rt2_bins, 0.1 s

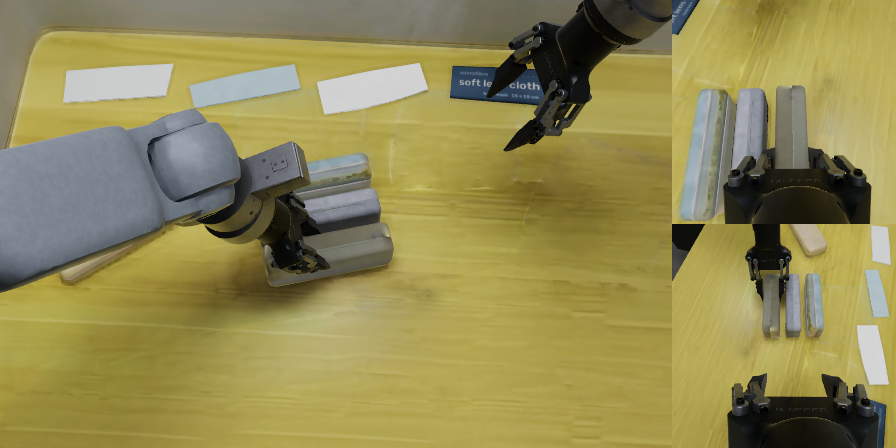R 506 -268 225, 3 43 -90, 100 -5 1, 66. L 473 -58 55, -1 -43 -90, -100 4 0, 38. Camera 96 21 1005, 39 -10 -91, -25 -97 0

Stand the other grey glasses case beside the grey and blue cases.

0 128 128 128 128 128 128 89 128 128 128 128 128 128 255
